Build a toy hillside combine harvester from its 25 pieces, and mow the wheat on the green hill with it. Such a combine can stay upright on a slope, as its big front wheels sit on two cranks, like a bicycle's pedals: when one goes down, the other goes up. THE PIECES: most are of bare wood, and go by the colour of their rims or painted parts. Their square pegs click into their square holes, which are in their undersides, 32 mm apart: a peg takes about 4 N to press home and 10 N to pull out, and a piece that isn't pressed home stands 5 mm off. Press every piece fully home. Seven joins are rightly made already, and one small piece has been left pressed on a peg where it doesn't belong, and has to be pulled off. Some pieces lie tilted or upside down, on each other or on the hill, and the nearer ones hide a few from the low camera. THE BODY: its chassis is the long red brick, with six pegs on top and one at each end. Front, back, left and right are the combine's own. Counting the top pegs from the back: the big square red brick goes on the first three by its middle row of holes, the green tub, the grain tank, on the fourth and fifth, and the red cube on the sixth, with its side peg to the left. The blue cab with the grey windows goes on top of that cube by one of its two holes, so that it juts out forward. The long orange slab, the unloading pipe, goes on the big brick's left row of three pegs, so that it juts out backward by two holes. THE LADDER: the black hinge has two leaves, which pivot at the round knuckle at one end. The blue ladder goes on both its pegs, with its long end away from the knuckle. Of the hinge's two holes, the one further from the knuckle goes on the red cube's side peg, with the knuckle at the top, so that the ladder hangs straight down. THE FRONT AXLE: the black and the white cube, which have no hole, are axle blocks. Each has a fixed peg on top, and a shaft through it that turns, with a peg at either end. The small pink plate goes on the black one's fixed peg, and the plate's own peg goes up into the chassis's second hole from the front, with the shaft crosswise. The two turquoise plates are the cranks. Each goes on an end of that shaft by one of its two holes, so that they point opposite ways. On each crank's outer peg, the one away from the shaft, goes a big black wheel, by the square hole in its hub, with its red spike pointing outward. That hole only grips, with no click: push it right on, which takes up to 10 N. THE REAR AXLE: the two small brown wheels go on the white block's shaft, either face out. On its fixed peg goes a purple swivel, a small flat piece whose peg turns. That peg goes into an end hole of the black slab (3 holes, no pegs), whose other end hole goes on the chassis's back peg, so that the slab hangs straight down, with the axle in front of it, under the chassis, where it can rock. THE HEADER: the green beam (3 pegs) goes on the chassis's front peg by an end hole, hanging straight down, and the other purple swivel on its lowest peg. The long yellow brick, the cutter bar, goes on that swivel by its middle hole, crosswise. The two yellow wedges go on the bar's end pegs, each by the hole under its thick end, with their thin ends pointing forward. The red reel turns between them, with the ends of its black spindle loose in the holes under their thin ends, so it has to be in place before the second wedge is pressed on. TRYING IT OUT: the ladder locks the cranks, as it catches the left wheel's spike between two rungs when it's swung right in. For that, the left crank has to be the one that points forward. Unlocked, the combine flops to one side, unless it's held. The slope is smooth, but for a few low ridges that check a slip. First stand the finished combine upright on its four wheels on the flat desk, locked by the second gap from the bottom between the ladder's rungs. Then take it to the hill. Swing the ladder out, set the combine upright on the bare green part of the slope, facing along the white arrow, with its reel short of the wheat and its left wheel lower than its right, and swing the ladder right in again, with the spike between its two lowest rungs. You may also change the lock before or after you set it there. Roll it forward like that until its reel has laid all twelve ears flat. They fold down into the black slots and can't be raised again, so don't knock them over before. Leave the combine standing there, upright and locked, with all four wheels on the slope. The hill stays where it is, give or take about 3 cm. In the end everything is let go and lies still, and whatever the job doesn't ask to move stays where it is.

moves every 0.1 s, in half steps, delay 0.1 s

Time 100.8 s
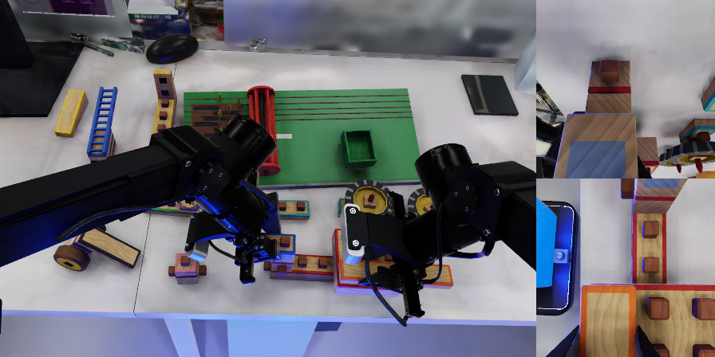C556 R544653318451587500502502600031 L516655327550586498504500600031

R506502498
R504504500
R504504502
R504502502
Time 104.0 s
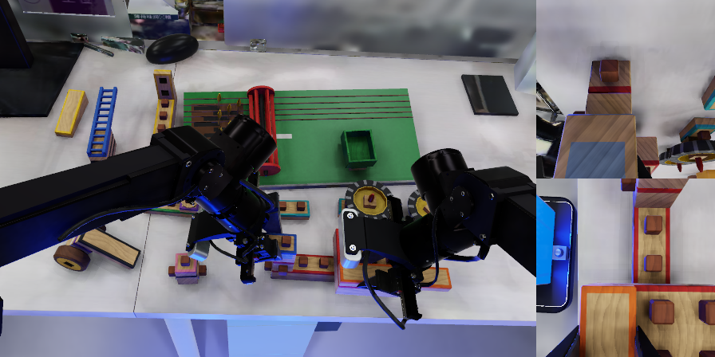C556 R544656318452588500502501600031 L517655327551586498504500600031

hold
R500500500500500500514 L498500498500500502516
R500500500500500500509 L498500498500500502516
R502488500500500500507 L496492498498500500514
R500474500 L500476498498500494500
R509458511500504502500 L498452498498502494500
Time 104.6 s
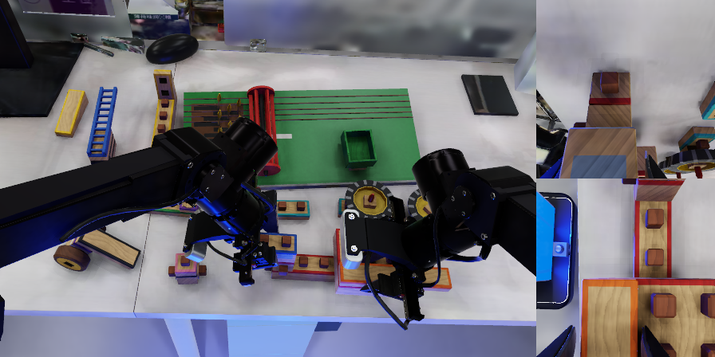C556 R546655317454589500503501600040 L515657327547588499503500600046

R517450517498508500500 L496432500499502492500
R535464542494524494494 L494418498499502492500
R550484561489538491494 L494418494498502494500
R565508580487552485500 L496432492498502494500
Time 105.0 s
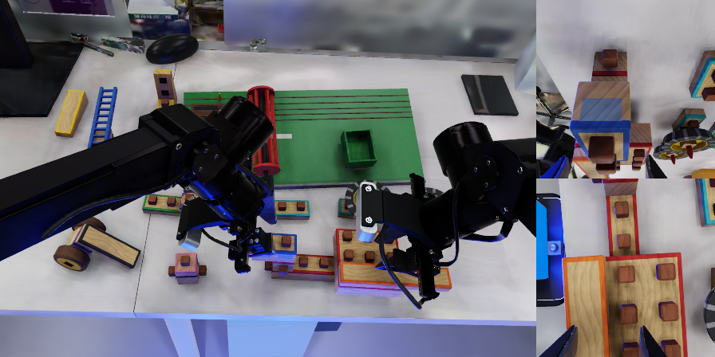C556 R551647324458590505514501599036 L514647328547588499502500600046

R572516588489558483500 L498444492498502494500
R578520587489560485500 L500466494498502494500
R584520585491562487500 L504478496499502492500
R585522577493560486500 L504484496499502492500
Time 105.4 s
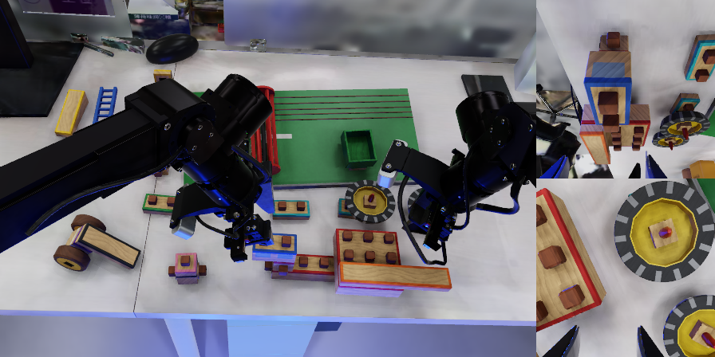C556 R566650340472595511549504587034 L513640328547588499502500600046

R582522569495558486500 L506484498499502492500
R559516552497544490500 L508484498499502492500
R540512538500532494500 L508484498499502492500
R515506521500514500500 L506486500500502494500
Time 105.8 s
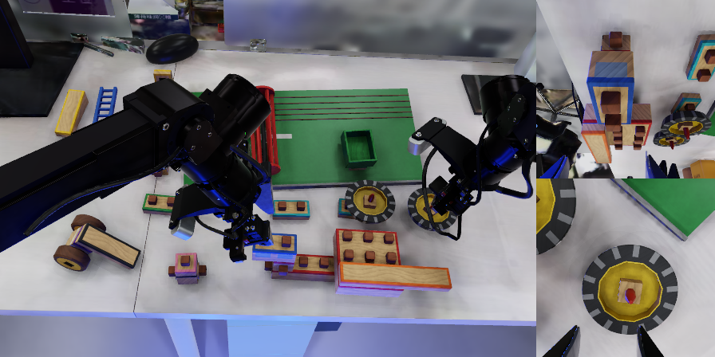C556 R581654351487598515575500567034 L513640327548588498503501600046

R501502512 L504490502
R494500506 L502496502
R492500504 L500500500
R492500504
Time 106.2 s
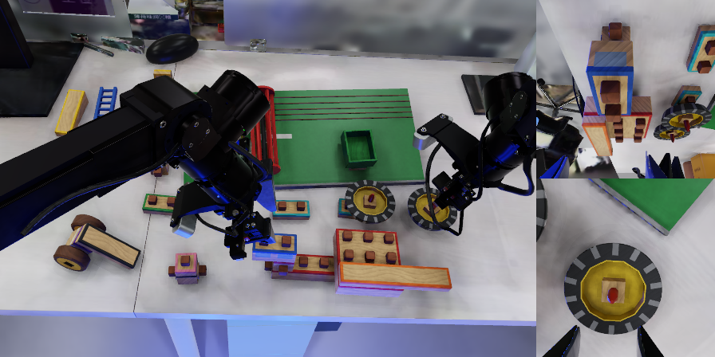C556 R583655353488598515577499563034 L513638327550587498503501600046

R492500504
R492502502
R492500501
R496500500
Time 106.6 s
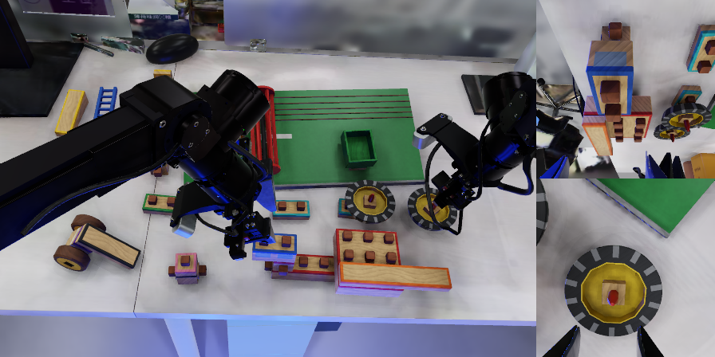C556 R583655353487598515577500564034 L513638327550587497503501600046

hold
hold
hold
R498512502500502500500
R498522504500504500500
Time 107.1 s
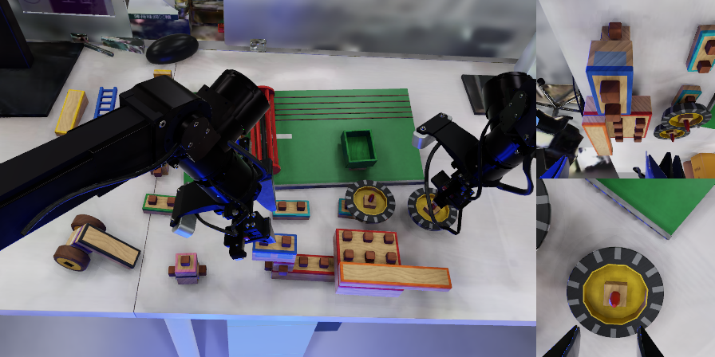C556 R582655353487598515577500563034 L513638327550587498503501600046

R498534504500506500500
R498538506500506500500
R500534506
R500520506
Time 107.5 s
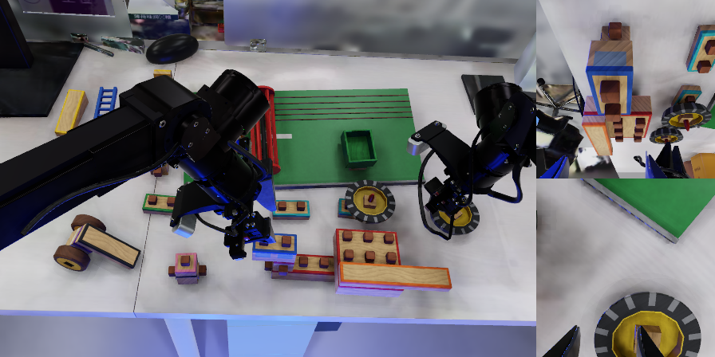C556 R582661354487598515579501561034 L513638327550587498503501600046

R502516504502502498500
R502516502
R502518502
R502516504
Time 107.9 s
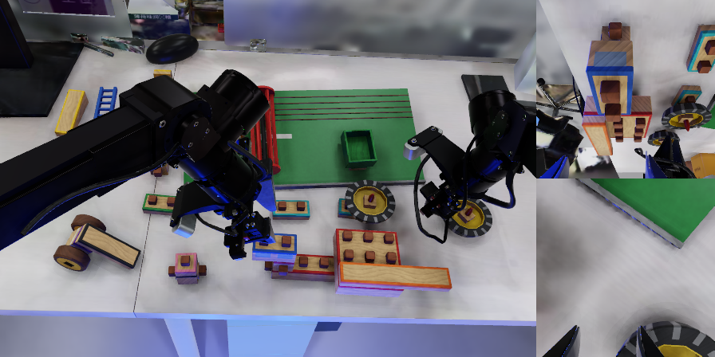C556 R581664354487598516580501561034 L513638327550587497503501600046

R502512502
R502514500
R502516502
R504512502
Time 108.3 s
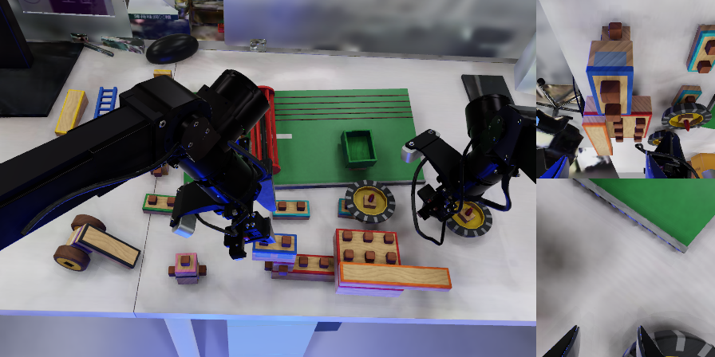C556 R581666354487598516580501561034 L513638327550587497503501600046

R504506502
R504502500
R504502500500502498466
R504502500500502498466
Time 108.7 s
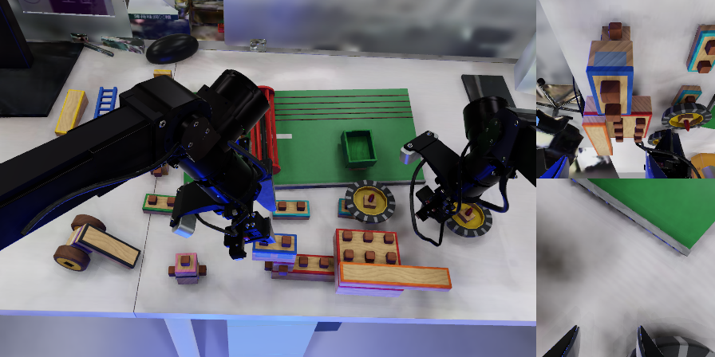C556 R581667355487598516580501561027 L513638327550587497503501600046

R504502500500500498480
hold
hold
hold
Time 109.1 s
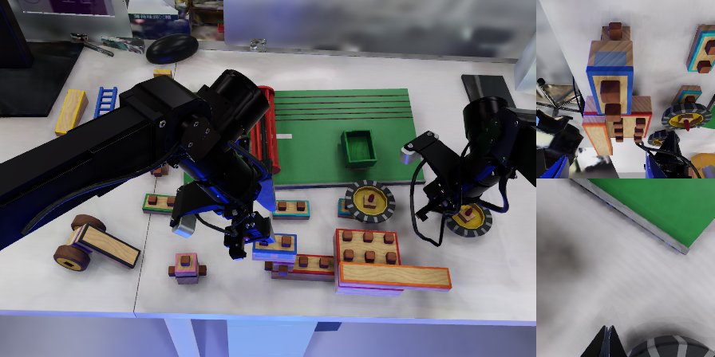C556 R581668355487598516580501560000 L513638327550587497503501600046

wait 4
R502490500
R502480500
R518462497500502500514
R536450492500504500509
R547452489500504500526
